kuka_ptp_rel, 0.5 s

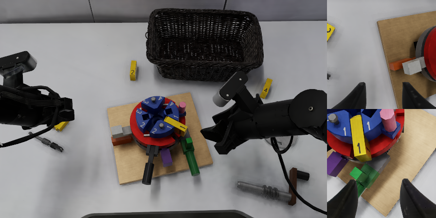R joints 25 82 -44 46 33 -57, 268 -97 139, 29 57 -77, 78 -61 -16, 39. L joints -7 71 -49 -23 50 6, 276 198 177, 35 -35 -87, -4 -93 37, 30. Camera -9 9 698, 50 -1 -87, -1 -100 1

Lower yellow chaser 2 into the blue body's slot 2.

R: PTP_REL {A1 -9.63, A2 -2.41, A3 -0.77, A4 6.96, A5 10.43, A6 0.36}
R: GRIP(39.6)
L: PTP_REL {A1 -6.46, A2 10.54, A3 -5.65, A4 18.18, A5 -5.13, A6 -18.86}
L: GRIP(31.0)
